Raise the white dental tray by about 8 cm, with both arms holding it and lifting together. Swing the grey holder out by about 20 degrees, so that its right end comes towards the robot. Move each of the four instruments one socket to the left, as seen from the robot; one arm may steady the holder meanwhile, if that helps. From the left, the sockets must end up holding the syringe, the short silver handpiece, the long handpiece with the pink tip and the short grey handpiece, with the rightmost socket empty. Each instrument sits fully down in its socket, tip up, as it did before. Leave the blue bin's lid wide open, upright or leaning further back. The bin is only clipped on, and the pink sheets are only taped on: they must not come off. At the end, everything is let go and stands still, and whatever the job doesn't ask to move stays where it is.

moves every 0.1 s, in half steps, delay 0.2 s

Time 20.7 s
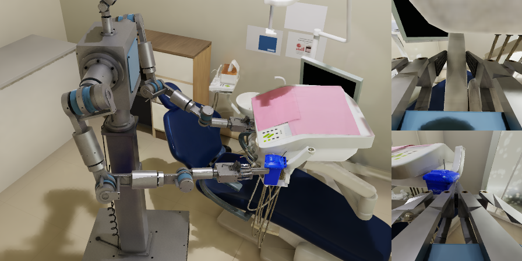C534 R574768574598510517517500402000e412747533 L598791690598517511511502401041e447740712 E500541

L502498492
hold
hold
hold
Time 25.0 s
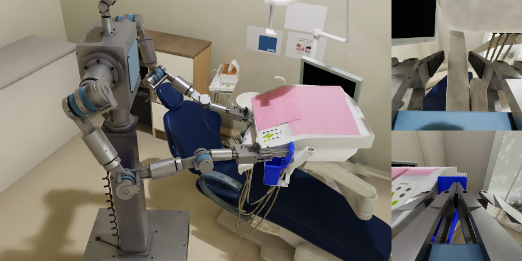C534 R593747578598509518518501402000e430744534 L598791702596518477476501403055e446738750 E500541

R472498495 L468492507
R444498491500500500540 L433488517
R421496486500500500540 L405482524
R421500486500500502540 L394496511496498508481
R458502490500500502532 L430502495496498508481e433508513
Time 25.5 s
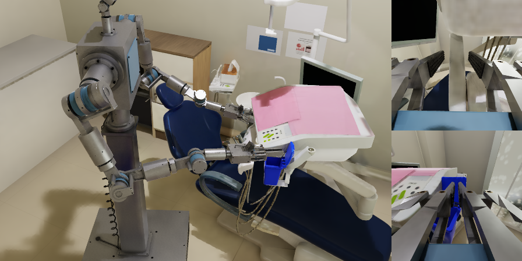C534 R584745577598509518518501402017e424745532 L589788704596518476476502403055e437741753 E500541

R462500492500500500519 L423502485491498512487e456488546
R464498494500500500509 L399502471495496518500
R470502495 L384514457493496526500
R486502497 L392516447493496526500
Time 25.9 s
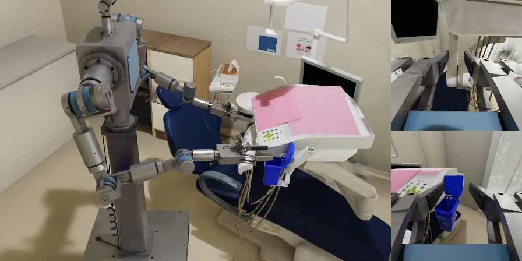C534 R574745575598509518518502402058e413747530 L571786703595523478477499403035e422741760 E500541

R496502498 L397516441495496524500
L421518437495496520500
L443520440495496516500
L488522454496498510500e521512475
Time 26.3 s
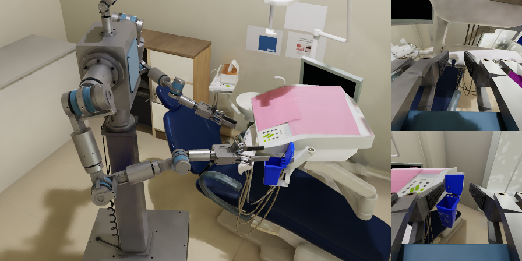C534 R571744575598509518518501402058e410747529 L549788691590539479481492402035e418738767 E500541

L523526467e541508476
L533518483
L526512491
L514506497
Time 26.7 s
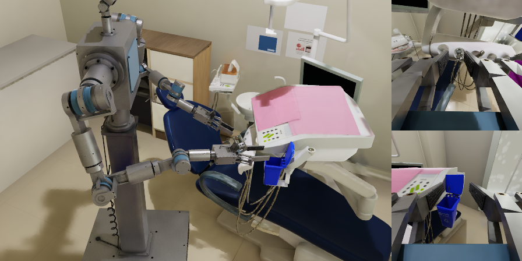C534 R571745575598510518518501402058e411747529 L547793683587544479483489402035e421741762 E500541

L504502500
hold
hold
L512504493
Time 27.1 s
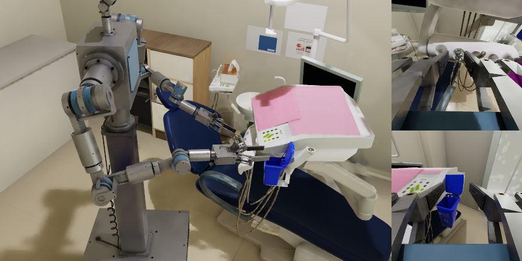C534 R571745575598510518518501402058e410747529 L550795682587544479482489402035e424741761 E500541

L524506489498498502500
L535512486
L543518486
L534514491
L524508495
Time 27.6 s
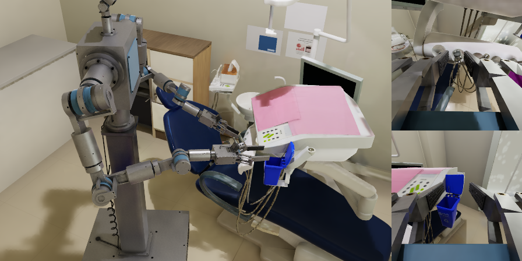C534 R571745575598510518518501402058e411747529 L555797680587545480483488402035e428742758 E500541

L510504498
L504500498
L500500500500500500465
L500500500500500500465
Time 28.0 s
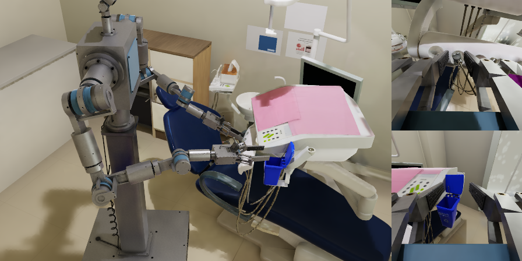C534 R571745575598510518518501402058e410747529 L559799679587544480483488402035e431742755 E500541

L500502500500500500478
L500500500500500500482
L500500500500500500482
L500500500500500500482
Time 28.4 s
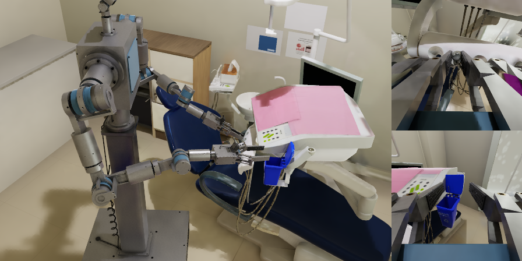C534 R571745575598510518518501402058e410747529 L559799679587544480483488402019e431742755 E500541

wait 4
L494492502
L488484505
L478486507
L470490509
L462490510
L456488512
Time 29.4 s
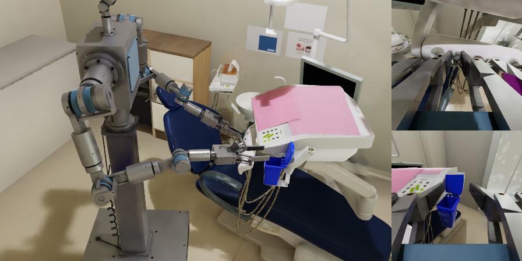C534 R571745575598510518518501402058e410747529 L556796680587545480484487402019e429741758 E500541

L453486520
L453482526502502500490
L472472545506510502490
L491462564508516502490e533432609
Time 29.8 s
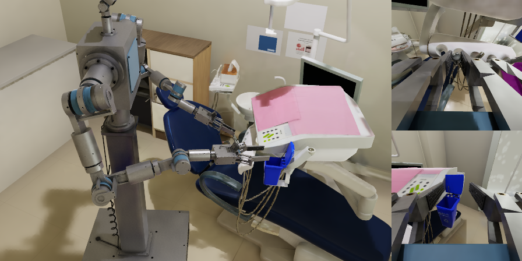C534 R571745575598510518518501402058e410747529 L547793683587545479483487402019e423739764 E500541

L505460566510514502490
L510466558510512502490
L529478529504508500490
L546490506
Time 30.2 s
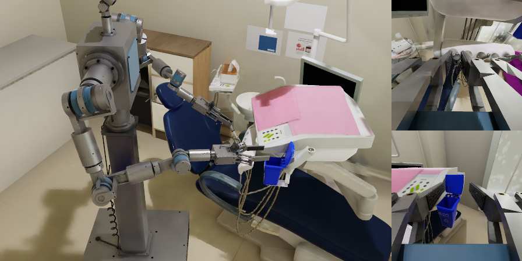C534 R571745575598510518518501402058e411747529 L545786695584547474475493404019e427729781 E500541

L550496494
L550500488e554490492
L532510489e542492492
L520512495
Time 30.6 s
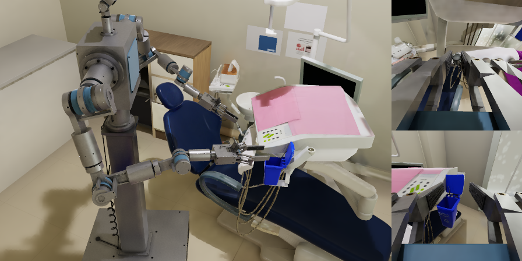C534 R571745575598510518518501402058e411747529 L554784697584547473472494404019e434724784 E500541

L506510498
hold
hold
hold
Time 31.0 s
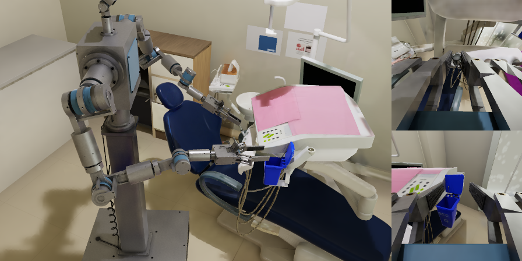C534 R571745575598510518518501402058e410747529 L557787696584547472472494404019e439724783 E500541

hold
hold
L508508498502502502490
L514518495504502504490
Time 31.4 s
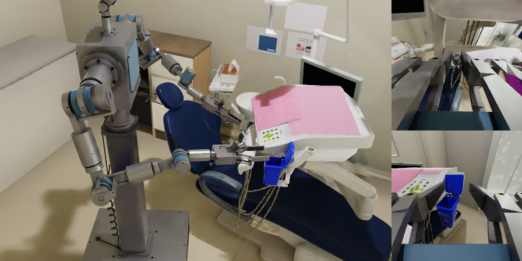C534 R571745575598510518518501402058e410747529 L557787695584547472472494404019e440724782 E500541

L522530493
L526540489e521510477
L524536489e513514475
L522528491500502496490
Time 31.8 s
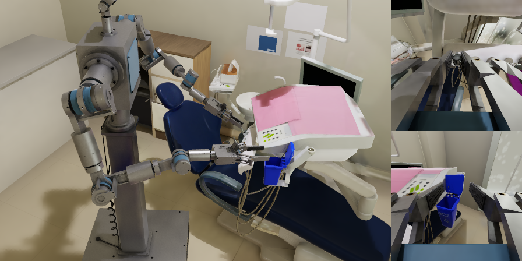C534 R571745575598510518518501402058e410747529 L560792695583549473471495404019e442724780 E500541

L516524493498500494490
L510522496498500494490
L504510498
hold
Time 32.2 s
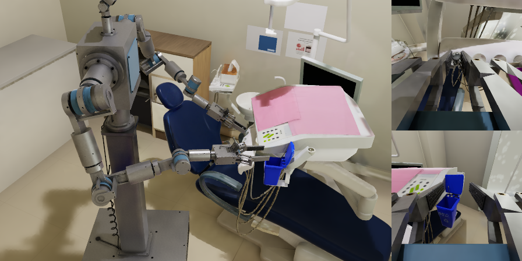C534 R571745575598510518518501402058e410747529 L564798693584547472471495405019e443728775 E500541

hold
hold
hold
hold
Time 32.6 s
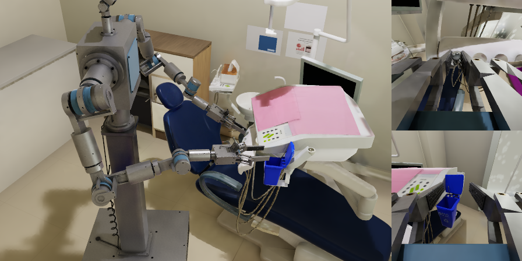C534 R571745575598510518518501402058e410747529 L564799693584546472470495405019e441730774 E500541

hold
hold
L500500500500500500514
L500500500500500500511
L500500500500500500509
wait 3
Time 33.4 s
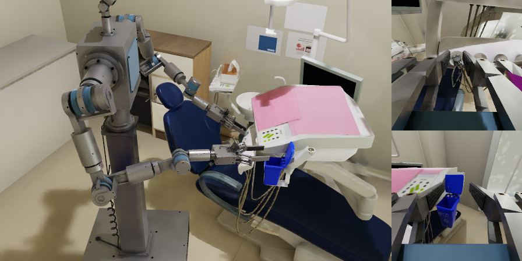C534 R571745575598510518518501402058e410747529 L564798693584546472470495405028e441729774 E500541

L486494505
L472486509
L445474518
L421462526
L422474503498498496500
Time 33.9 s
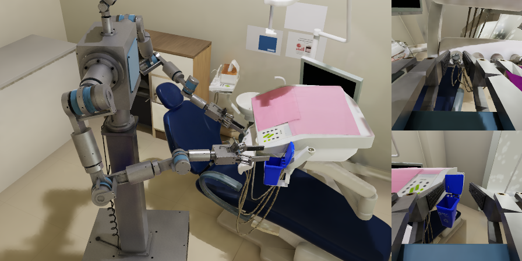C534 R571744574598510518518501402058e410747529 L560796694584546471470495405028e438729776 E500541

L435488479494496490500
L441506437487494483500
L446516404485492477500e382582375
L452522402485492479500e398566364
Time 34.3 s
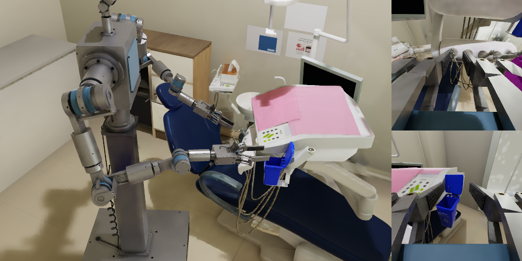C534 R571744574598510518518501402058e410747529 L546790692588539472472493404028e423732776 E500541

L464514411487494481500
L499514436491496486500
L532514457498498492500
L539506476
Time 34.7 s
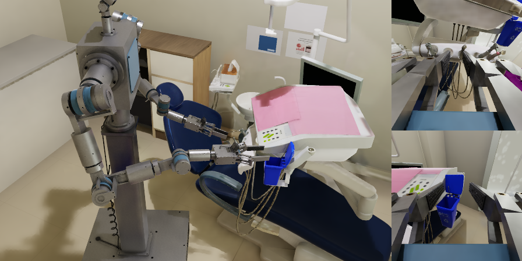C534 R571744575598510518518501402058e410747529 L538794674593523473476486404028e406744753 E500541

L529504487
L516502495
L504500498
L500500500
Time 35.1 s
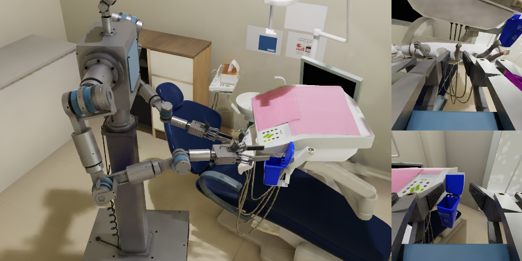C534 R571744575598510518518501402059e411747529 L544796669594521474476486404028e410746745 E500541

hold
L512502496
L524504493
L538506490
L545508486498500500500
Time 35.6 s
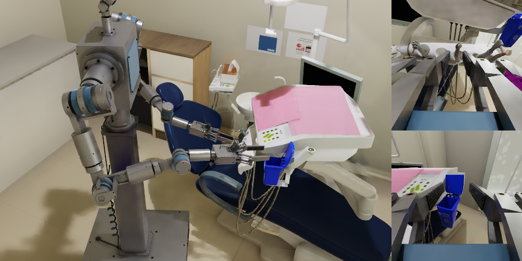C534 R571744575598510518518501402059e411747529 L546797669594521474476486404028e412747744 E500541

L538504488
L526502493
L512502496
L504500498
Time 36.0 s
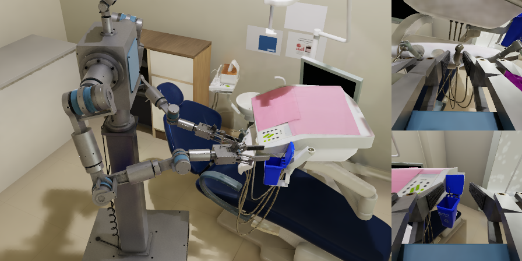C534 R571744575598510518518501402059e411747529 L553798667594521474476485404028e418747741 E500541

L500500500500500500472
L500500500500500500472
L500500500500500500484
L500500500500500500488
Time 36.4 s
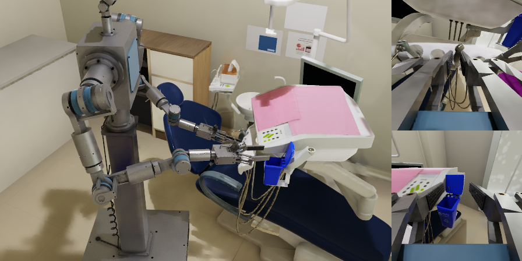C534 R571744575598510518518501402059e411747529 L554798666594521474476485404014e419747740 E500541

L500500500500500500488
L500500500500500500488
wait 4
L496492502502502506490
L494484504503504514490
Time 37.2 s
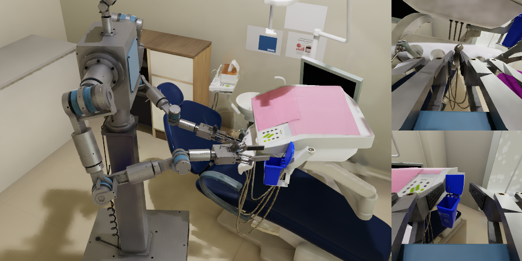C534 R571744575598510518518501402059e411747529 L554798666594521474476485404013e419747741 E500541

L484478507499502514490
L478474509498500512490
L465464517500500508490
L455450522
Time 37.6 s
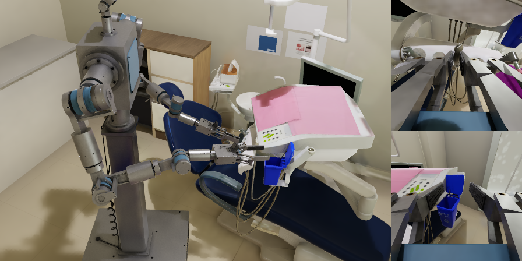C534 R571744575598510518518501402059e411747529 L552795667592528473476486404013e417746746 E500541

L439462525
L429474525
L446490538
L470498549500500502490
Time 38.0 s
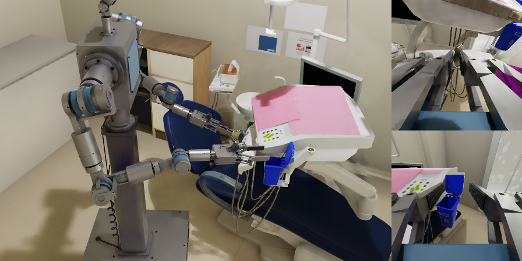C534 R571744575598510518518501402059e411747529 L542786672591530472476485404013e412743756 E500541

L503502562502502504490
L525500569
L542498544502500502490
L551500512
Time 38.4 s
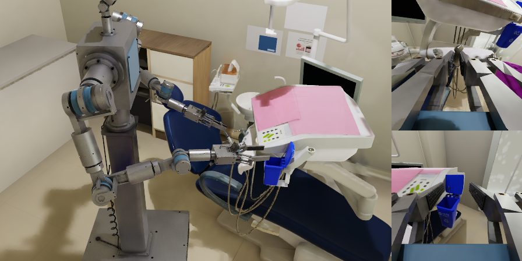C534 R571744575598510518518501402059e411747529 L538785683590532472476485404013e408739765 E500541

L554498494
L554502490e556502494
L536508489e540502490
L520512491
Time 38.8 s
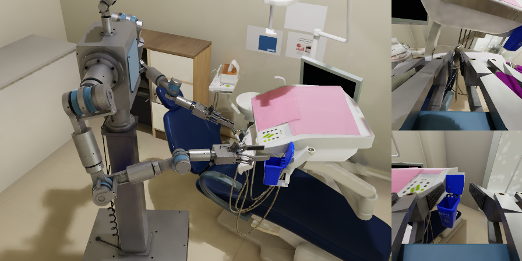C534 R571744575598510519518501402059e411747529 L548785686590533473476486404013e417738769 E500541

L508508496
hold
hold
hold
